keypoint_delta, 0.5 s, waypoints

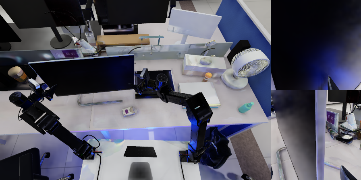R -19 747 536, -94 2 34, 34 5 94, 77. L -505 738 496, 58 3 81, 81 -2 -58, 46. Camera 957, -1 85 52, 100 1 0

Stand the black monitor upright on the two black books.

R483500506504501512500501494 L502505502465501524539500472
